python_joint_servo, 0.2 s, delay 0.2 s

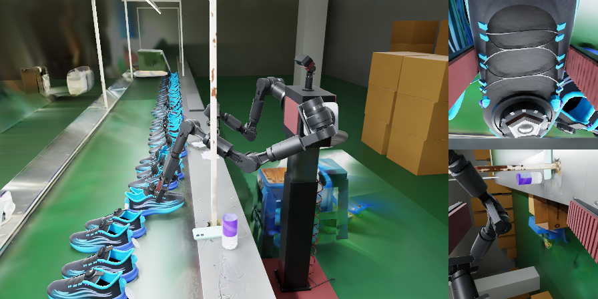R joints -78 93 126 -116 88 101 35, 411 -59 285, 6 96 -27, -2 -27 -96, 85. L joints 21 94 -95 -55 4 96 145, 718 302 107, 41 4 -91, -14 99 -2, 75. Camera 560 1711 847, -10 -93 -34, -99 11 0
right.servo_j([-1.367, 1.620, 2.200, -2.016, 1.537, 1.764, 0.611])
right.gripper.move(0.085)
left.servo_j([0.375, 1.634, -1.657, -0.959, 0.067, 1.671, 2.539])
left.gripper.move(0.075)

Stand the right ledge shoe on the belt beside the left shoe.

right.gripper.move(0.086)
left.servo_j([0.392, 1.658, -1.708, -0.946, 0.118, 1.632, 2.615])
left.gripper.move(0.034)
